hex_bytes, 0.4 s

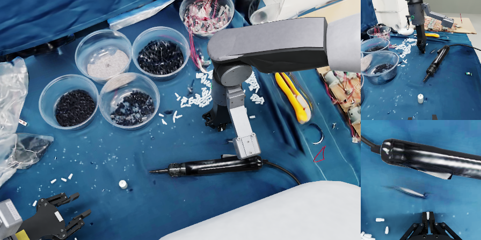R 97 842 295, 3 99 -12, -97 0 -26, 3. L -205 757 96, 69 50 52, 60 0 -80, 35. Camera 850, 0 94 35, 100 0 0

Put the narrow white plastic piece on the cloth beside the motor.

84280C5B97FB8017FDFFF8008008008008008007D7
